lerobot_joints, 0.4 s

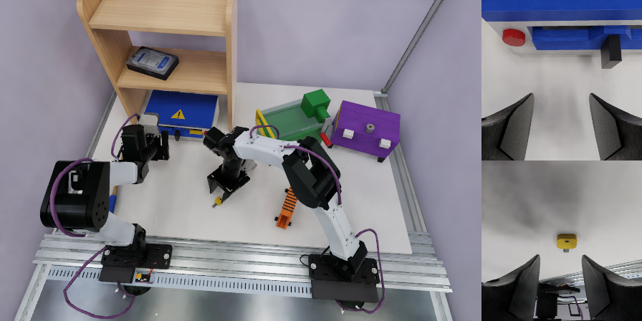R joints 53 129 98 -58 -12 91, 207 80 34, -15 14 -98, -63 -78 -2, 48. L joints 2 85 26 29 4 3, 367 309 64, 87 -3 -50, -4 -100 -1, 60. Camera -180 0 888, 52 2 -85, 6 -100 2
{"right_j1.pos": 52.8, "right_j2.pos": 128.8, "right_j3.pos": 97.7, "right_j4.pos": -58.3, "right_j5.pos": -12.0, "right_j6.pos": 91.4, "right_grip.pos": 54, "left_j1.pos": 2.2, "left_j2.pos": 84.5, "left_j3.pos": 25.8, "left_j4.pos": 28.7, "left_j5.pos": 3.9, "left_j6.pos": 3.0, "left_grip.pos": 69}

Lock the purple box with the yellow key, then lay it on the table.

{"right_j1.pos": 53.0, "right_j2.pos": 129.9, "right_j3.pos": 94.2, "right_j4.pos": -54.8, "right_j5.pos": -12.0, "right_j6.pos": 91.3, "right_grip.pos": 54, "left_j1.pos": 2.2, "left_j2.pos": 84.5, "left_j3.pos": 25.8, "left_j4.pos": 28.7, "left_j5.pos": 3.9, "left_j6.pos": 3.0, "left_grip.pos": 69}
